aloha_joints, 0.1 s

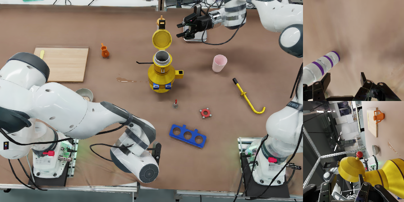R joints -11 53 35 -85 62 96 -26, 547 -93 264, -43 90 4, -20 -5 -98, 51. L joints -83 12 -19 -136 32 120 -34, -2 127 82, 48 25 -84, -88 13 -46, 67. Camera -285 17 1158, 44 2 -90, 3 -100 -1
[-1.452, 0.217, -0.338, -2.379, 0.557, 2.098, -0.600, 0.79, -0.186, 0.919, 0.603, -1.483, 1.077, 1.675, -0.451, 0.60]

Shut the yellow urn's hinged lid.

[-1.452, 0.217, -0.338, -2.379, 0.557, 2.098, -0.600, 0.80, -0.144, 1.009, 0.602, -1.407, 1.115, 1.704, -0.384, 0.61]
